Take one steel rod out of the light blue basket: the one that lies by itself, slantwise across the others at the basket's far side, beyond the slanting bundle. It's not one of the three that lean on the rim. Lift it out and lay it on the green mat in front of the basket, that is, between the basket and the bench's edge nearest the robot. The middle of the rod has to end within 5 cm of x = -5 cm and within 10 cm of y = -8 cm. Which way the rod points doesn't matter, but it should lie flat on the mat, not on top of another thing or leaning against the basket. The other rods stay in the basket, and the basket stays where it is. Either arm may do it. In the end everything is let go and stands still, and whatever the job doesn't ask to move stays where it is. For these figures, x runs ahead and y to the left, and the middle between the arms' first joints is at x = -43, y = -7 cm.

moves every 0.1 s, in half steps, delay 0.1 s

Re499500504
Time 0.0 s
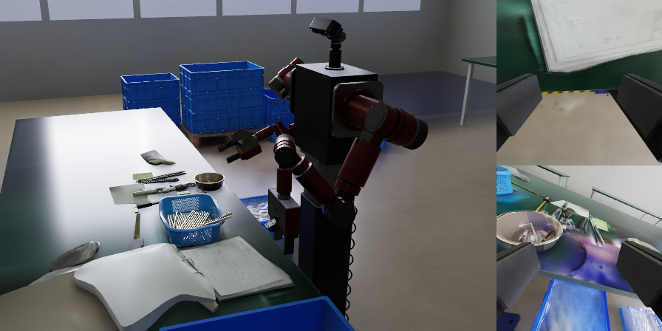C520 R467692803414537466454470583078e591659851 L524692595501600502469499595078e567670607

R500500500500496500500e495498513
R502502501498492499500e490494526
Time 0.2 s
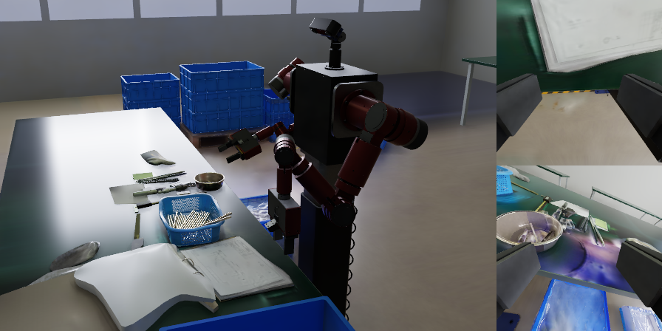C520 R467692803414537465454470583078e591659852 L524692595501600502469499595078e567670607

R501502503498490499500e483492539
R501504503499488497500e477488551
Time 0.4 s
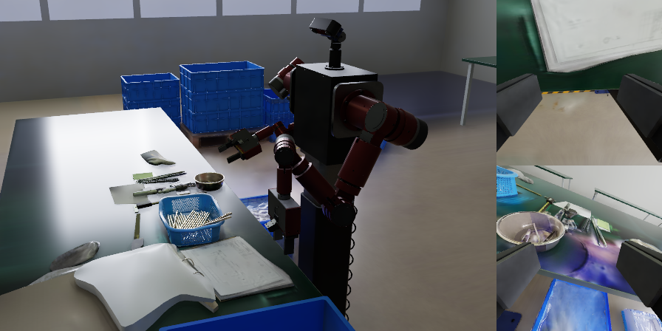C520 R467693803415537462451471582078e590658855 L524692595501600502469499595078e567670607

R501504503498484495500e469482561
R503502503498482495500e464476568
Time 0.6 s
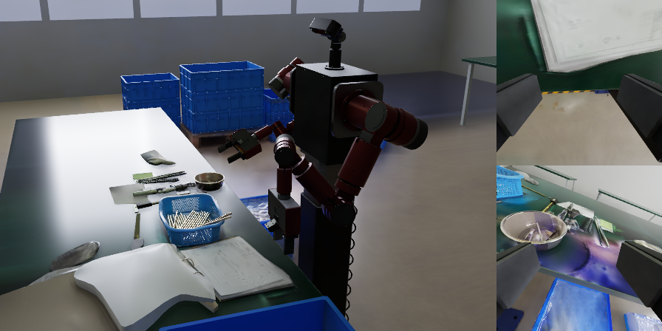C520 R467693803418538458446473580078e587657861 L524692595501600502469499595078e567670607

R502500505498480495500e457468574
R504502508498478493500e449460579
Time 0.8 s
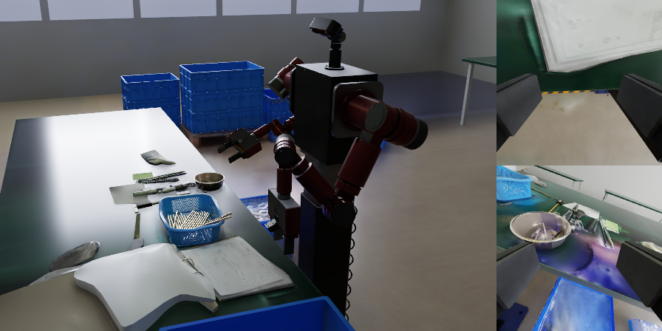C520 R468693803422539451440476576078e583654868 L524692595501600502469499595078e567670607

R503498510498478493500e440452580
R502496511500478489500e432444579
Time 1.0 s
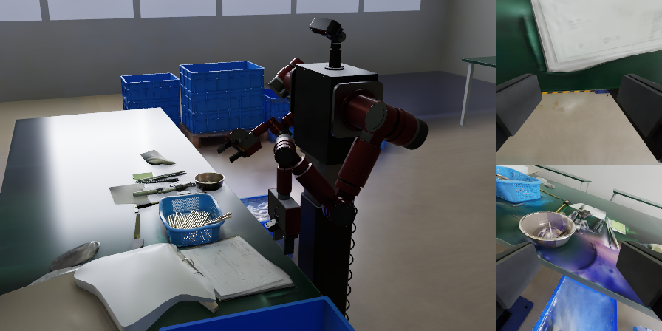C520 R468693804427540444434479572078e577649877 L524692595501600502469499595078e567670607

R500494513500476487500e425436574
R498490510500476487500e420428566
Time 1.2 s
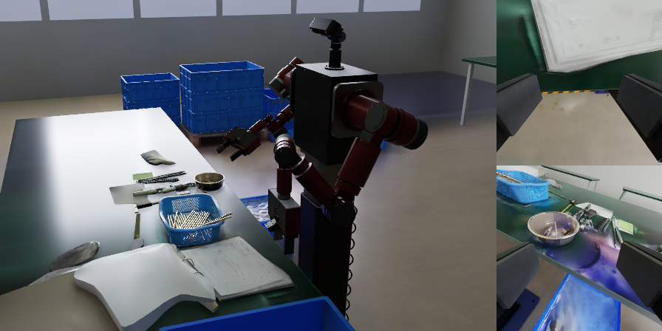C520 R469692805434543438427484566078e569643885 L524692595501600502469499595078e567670607

R496486511501478485500e412418559
R495482507501478485500e404410551
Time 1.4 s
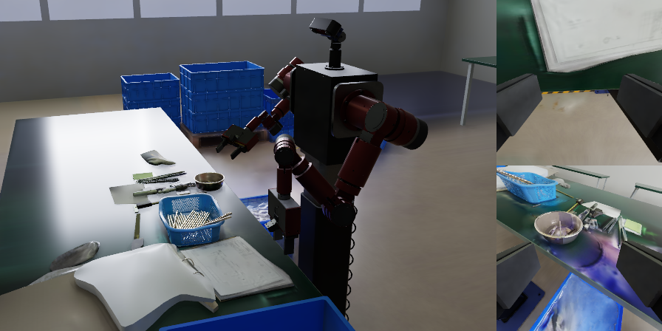C520 R468691806442546433421488560078e560635892 L524692595501600502469499595078e567670607

R494478504502478484500e402406538
R492474499503480482500e398402526
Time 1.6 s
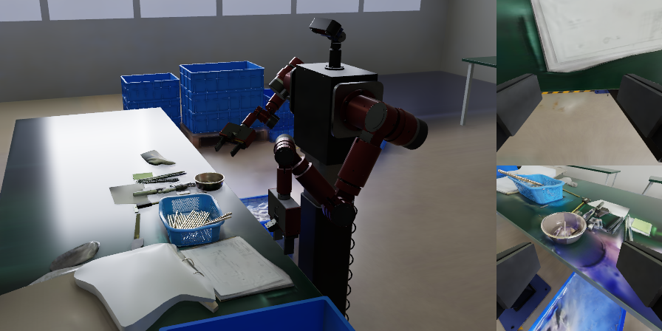C520 R468689806450549428416494554078e550626897 L524692595501600502469499595078e567670607

R488474498504482482500e400402511
R488470491504482482500e401402497
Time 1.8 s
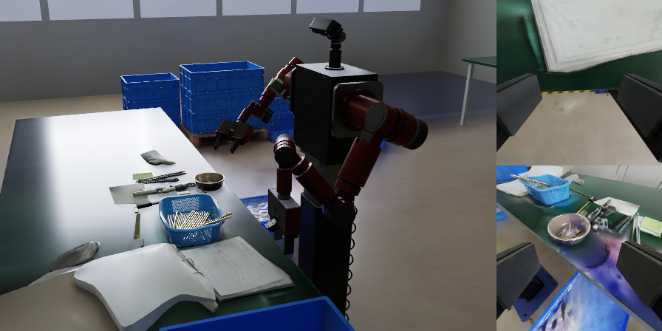C520 R467686806459552425412500548078e539615899 L524692595501600502469499595078e567670607

R486468486504484482500e401402484
R486468482506486485500e406404471
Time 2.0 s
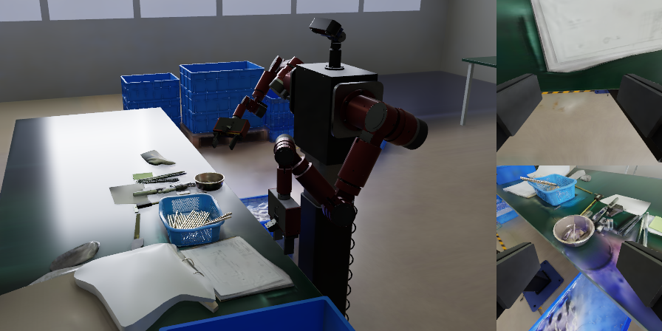C520 R465682805468555423410507543078e529605898 L524692595501600502469499595078e567670607

R486470475506488485500e412410461
R488472470506488485500e418416450
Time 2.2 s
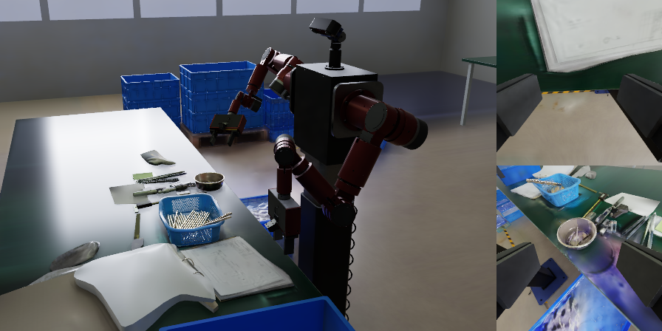C520 R463678803474558423409511539078e519595895 L524692595501600502469499595078e567670607

R491474467506490485500e426422442
R486468465506492489500e437428440
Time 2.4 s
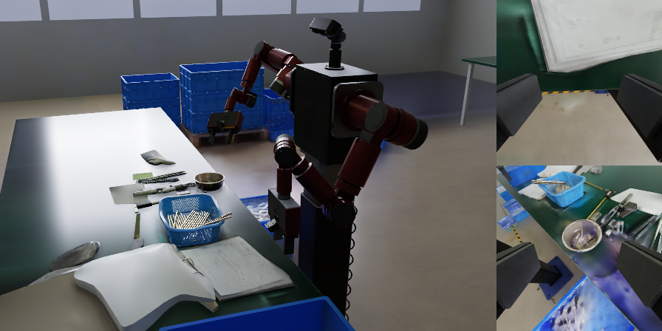C520 R462676799481560423408517536078e510586890 L524692595501600502469499595078e567670607

R491476462504492489500e442436438
R493480461504492489500e449446436
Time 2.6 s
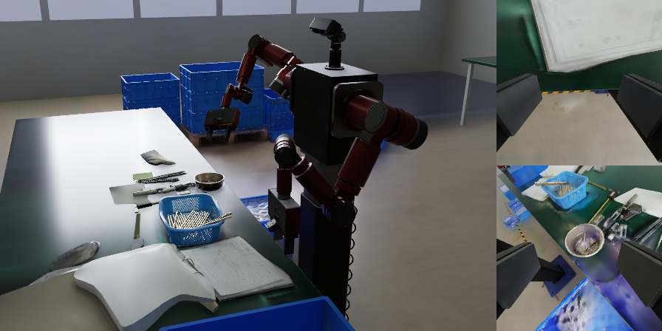C520 R461672795486562423408521534078e504579883 L524692595501600502469499595078e567670607

R497482463505494491500e459452440
R498486465505494493500e467460445
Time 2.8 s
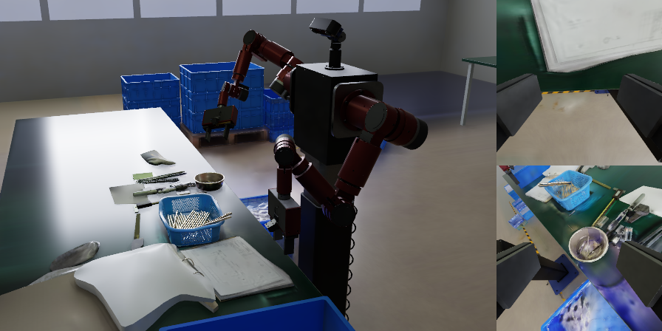C520 R460670791490564424409524532078e499574877 L524692595501600502469499595078e567670607

R499488470504496495500e473468452
R500492477504498495500e481476461
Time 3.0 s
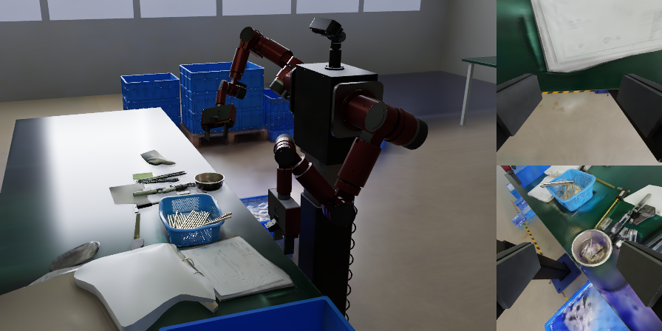C520 R460669788493565424409526531078e496570871 L524692595501600502469499595078e567670607

R503494482e487484472
R500496489e491492484
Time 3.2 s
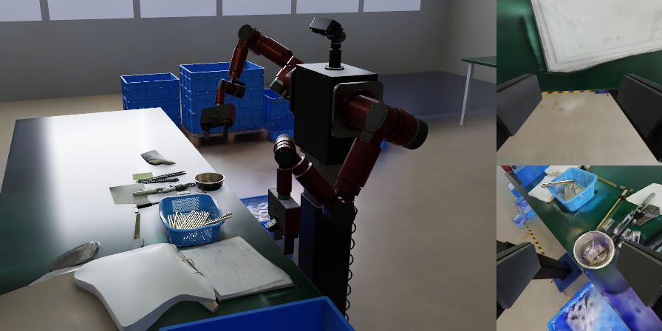C520 R460668785494566425409527531078e494567867 L524692595501600502469499595078e567670607

R501498496e496498494
hold
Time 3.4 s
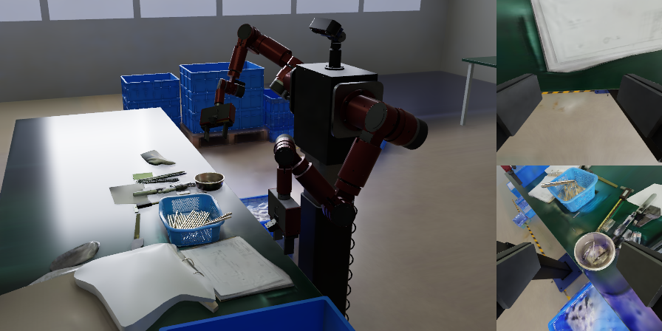C520 R460667784495566425409528531078e493566866 L524692595501600502469499595078e567670607

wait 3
R494504498502496501500e492498488
R481512495509492504500e479494471
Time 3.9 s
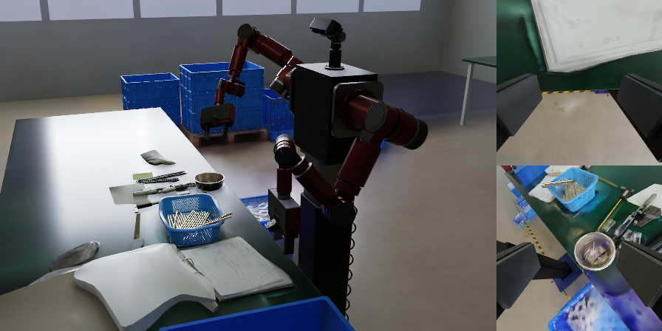C520 R460667784495566425409527530078e493566865 L524692595501600502469499595078e567670607

R463522490521486508500e467490451
R449528477529478513500e454492429
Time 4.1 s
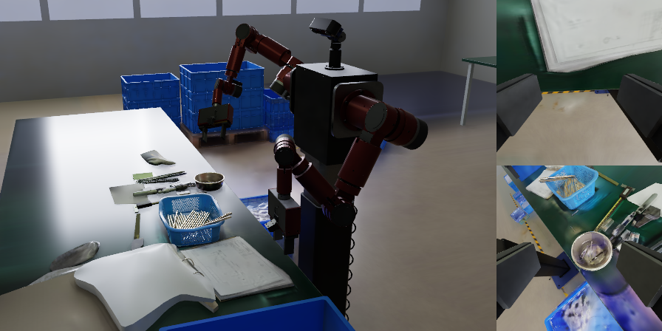C520 R457669784496570429407524528078e490565861 L524692595501600502469499595078e567670607

R436532454532474516500e443498408
R430532425531472520500e437508389
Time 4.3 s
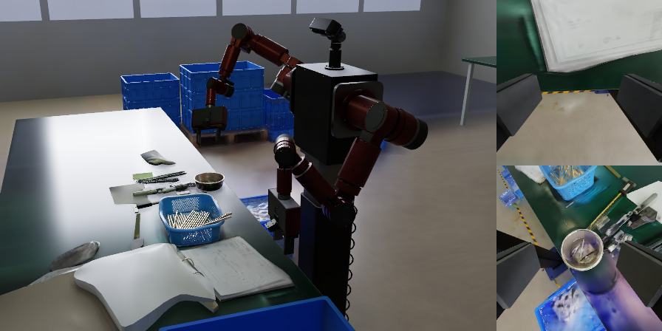C520 R450672780498578437404516522078e485565853 L524692595501600502469499595078e567670607

R432534391528470521500e438522376
R441534356521472523500e441540367
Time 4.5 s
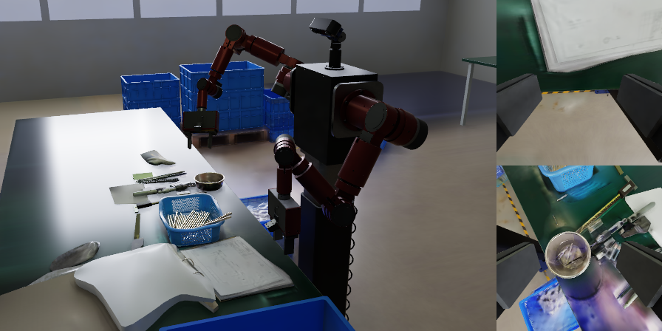C520 R442675771497584446401505513078e478566841 L524692595501600502469499595078e567670607

R457534326511474523500e450554366
R480528302501478520500e462564368
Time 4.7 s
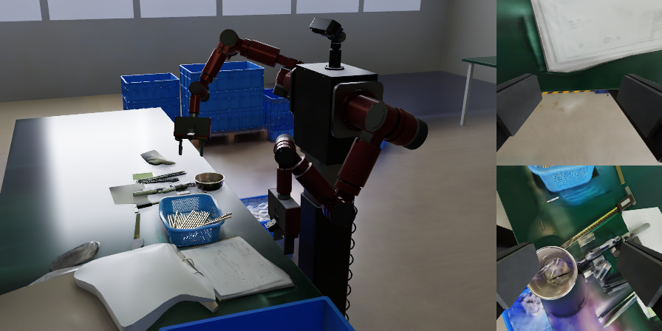C520 R435678755494587452400495504078e473571827 L524692595501600502469499595078e567670607

R502522296496484516500e476570376
R523516303489488511500e488572389
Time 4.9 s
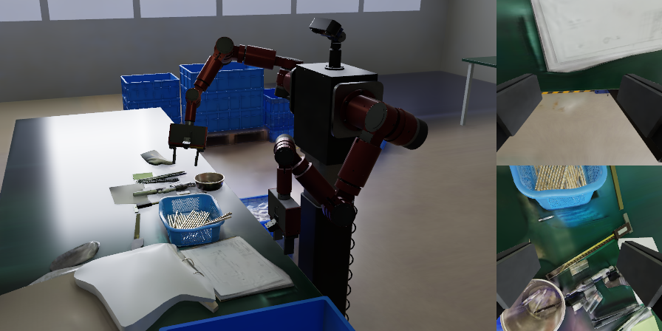C520 R433681733491587451401488497078e469578813 L524692595501600502469499595078e567670607

R535510323485492507500e497566405
R537506356485498501500e505558425
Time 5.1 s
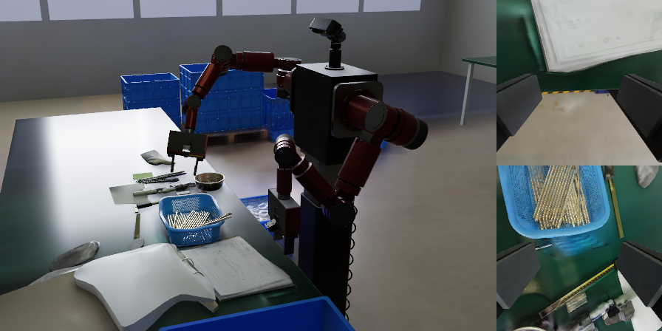C520 R435682713489584447402483494078e468585802 L524692595501600502469499595078e567670607

R536502392487500500500e506544445
R523502438494500500500e506526468
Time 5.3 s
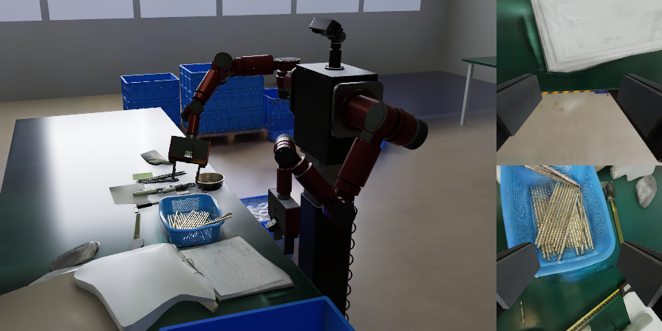C520 R438682699488581442402483495078e468590795 L524692595501600502469499595078e567670607

R510502478e502510488
R501500496
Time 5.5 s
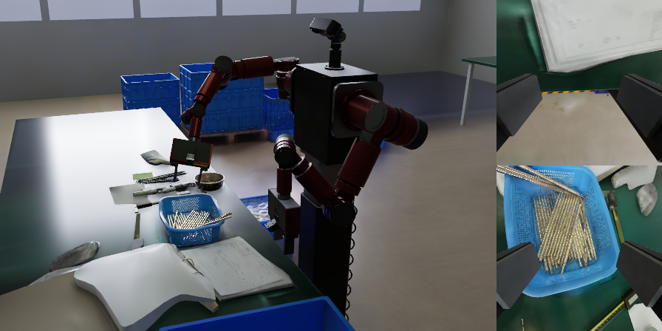C520 R440682694489580441402483495078e469593792 L524692595501600502469499595078e567670607

hold
hold
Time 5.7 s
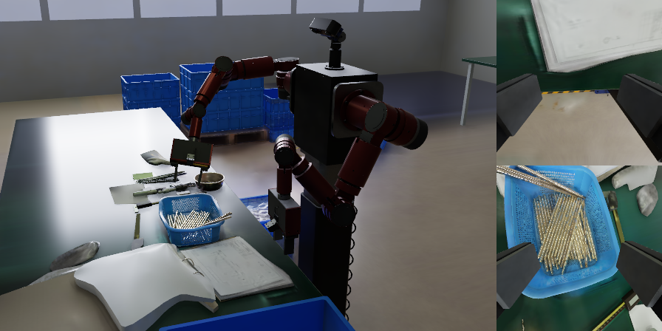C520 R440682694489580441402483495078e469593792 L524692595501600502469499595078e567670607

hold
R496508492499498502500e497514497
R489528472498496506500e499542480
R483554455499496508500e503574463
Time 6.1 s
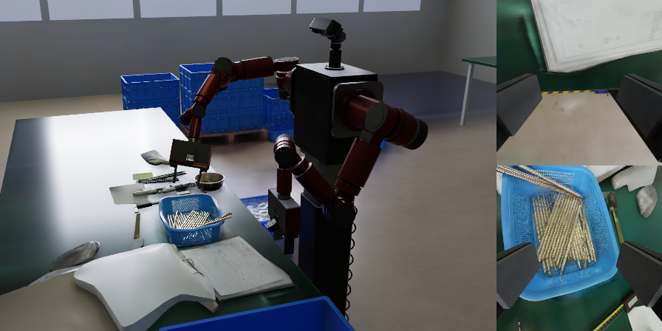C520 R439684692488579440402481494078e469596790 L524692595501600502469499595078e567670607

R481578454501498509500e511594453
R483590466502504507500e519596454
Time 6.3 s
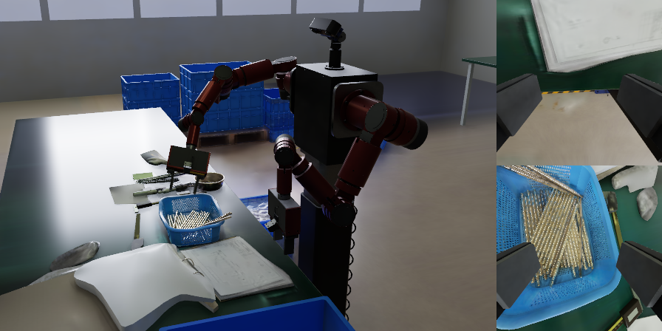C520 R436690688485579440403477493078e469604786 L524692595501600502469499595078e567670607

R489588483505504504500e522582464
R498562493504504500500e517556477
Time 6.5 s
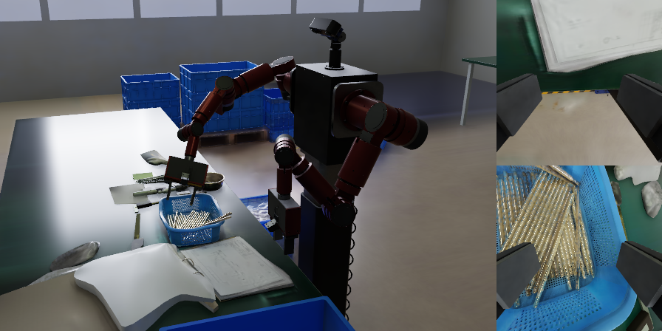C520 R433699685482579442404474494078e471613782 L524692595501600502469499595078e567670607

R503526497e508522490
R503504499
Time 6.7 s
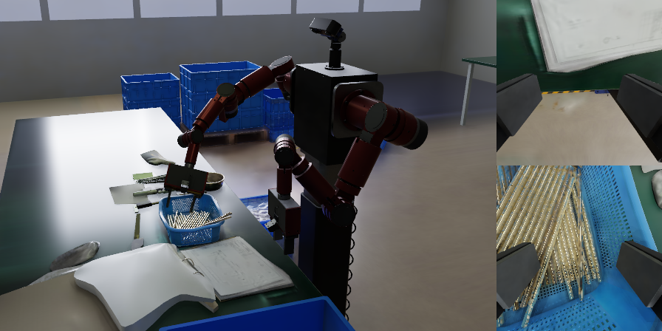C520 R433705684481580443403474495078e473618780 L524692595501600502469499595078e567670607

hold
hold
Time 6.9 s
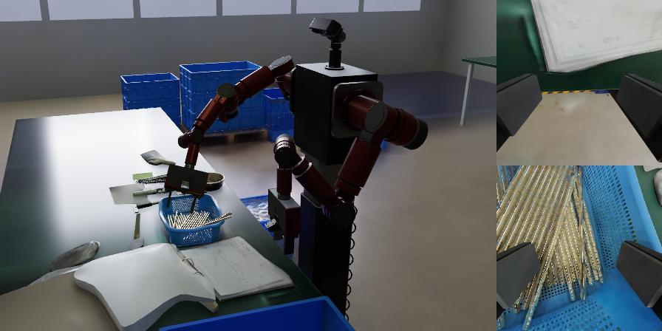C520 R433705684482580443403475495078e473619780 L524692595501600502469499595078e567670607

hold
R497502501500498500478
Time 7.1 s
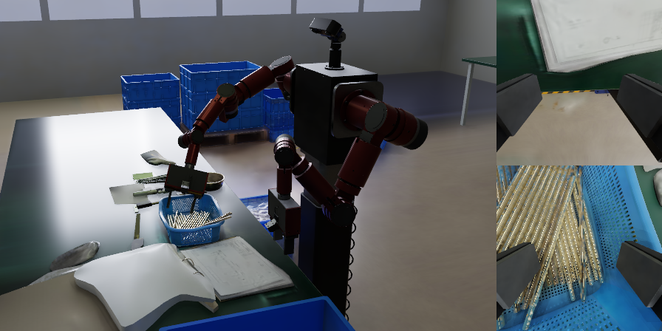C520 R433705684482580443403475495078e473619780 L524692595501600502469499595078e567670607

R495506502500498500478
R494510500500500500471
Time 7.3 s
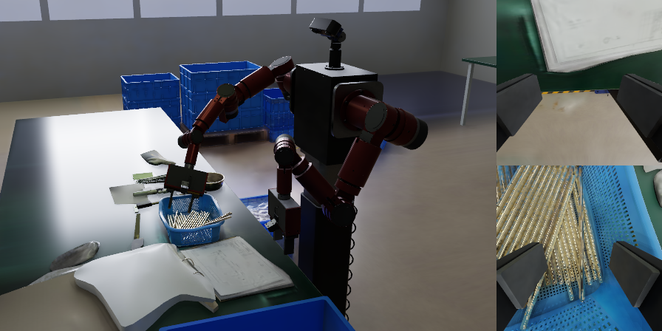C520 R433705684482580443404474495060e473619780 L524692595501600502469499595078e567670607

R496510499500500500476
R498508499500500500492
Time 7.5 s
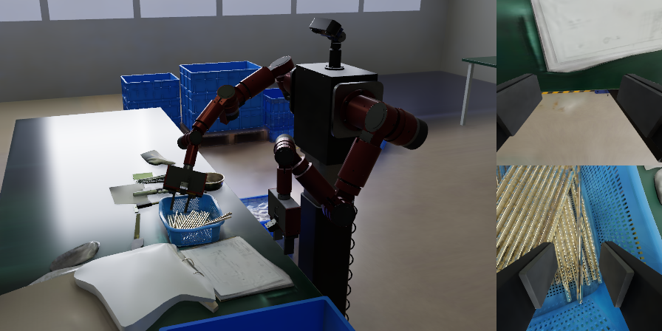C520 R432706685482580443404474495039e473620779 L524692595501600502469499595078e567670607

R498506499
R498506499500500500477
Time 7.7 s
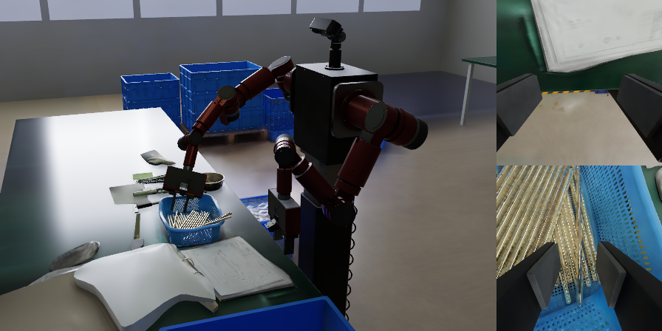C520 R432707685482580443404474495035e474621779 L524692595501600502469499595078e567670607

R499506497500500500477
R499506497500500500493
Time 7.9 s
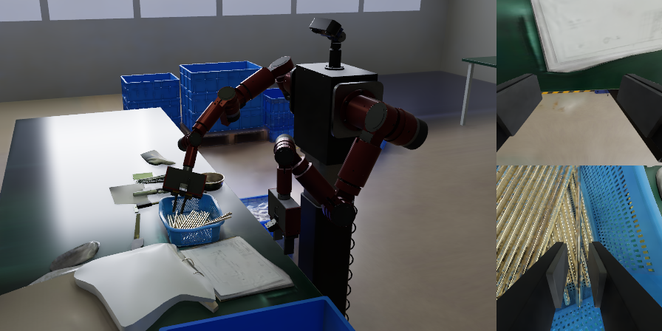C520 R431708684482580443404474495017e474622779 L524692595501600502469499595078e567670607

R499506497
R499506497
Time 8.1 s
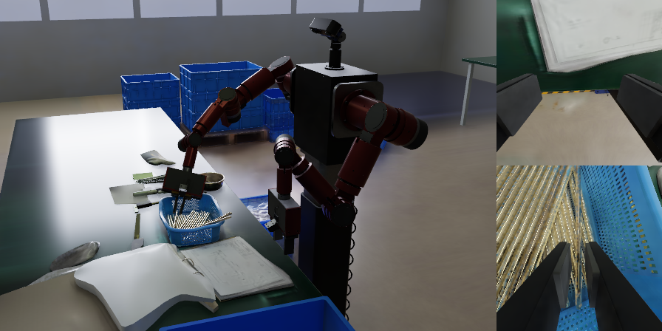C520 R431708684481580443404474495013e475623778 L524692595501600502469499595078e567670607

R499506497
R500506496
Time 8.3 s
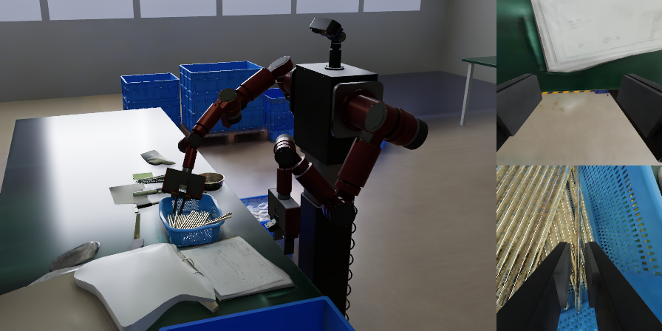C520 R431709684481580443404474495013e475623778 L524692595501600502469499595078e567670607

R500506494
R500506494
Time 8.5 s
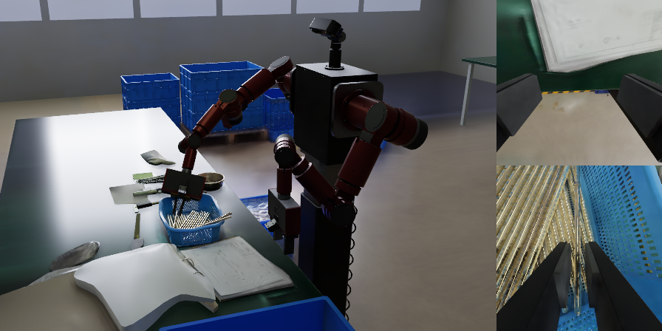C520 R431709684481580443404474495013e476624777 L524692595501600502469499595078e567670607

R500506496
R500506496
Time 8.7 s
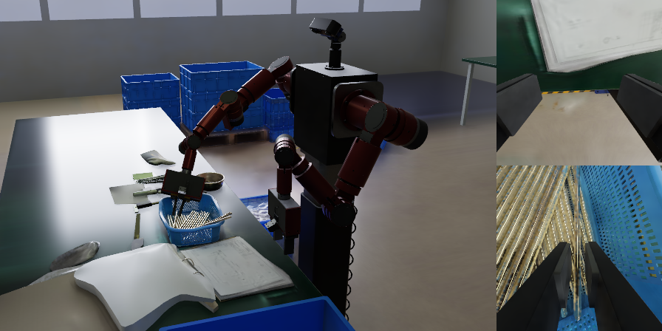C520 R430710683481580443404474495013e477625776 L524692595501600502469499595078e567670607

R502506494
R502506494
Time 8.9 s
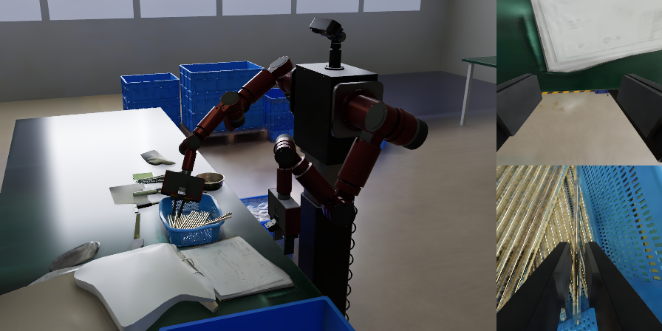C520 R430711683481580443404474495013e478626775 L524692595501600502469499595078e567670607

R501504496
R501504496
